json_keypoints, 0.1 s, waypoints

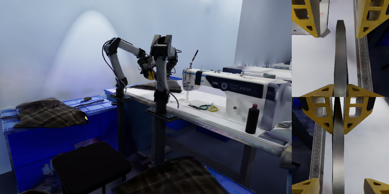R 200 10 160, -1 70 -71, 100 1 0, 41. L 197 80 155, 1 -76 -65, -100 -3 2, 9. Camera -728 -972 410, 61 74 -28, 77 -63 1
{"right": {"points": [200.7, -74.2, 245.3, 169.2, 9.6, 159.8, 230.2, 10.1, 159.5]}, "left": {"points": [195.4, 172.0, 232.2, 182.0, 79.9, 155.0, 211.2, 80.8, 154.4]}}

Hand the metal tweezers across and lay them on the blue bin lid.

{"right": {"points": [196.2, -103.0, 243.0, 164.2, -19.2, 157.4, 226.3, -18.8, 157.2]}, "left": {"points": [198.8, 193.1, 230.0, 189.9, 101.6, 152.2, 209.9, 102.3, 151.7]}}
